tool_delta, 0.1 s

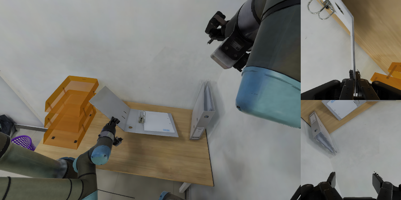R 208 189 385, 13 67 73, -77 -39 50, 69. L -209 752 536, -5 38 92, -75 59 -29, 4. Camera 986, 3 73 69, 100 -4 0

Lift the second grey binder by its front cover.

R500500500500500500499 L502477480503504523496
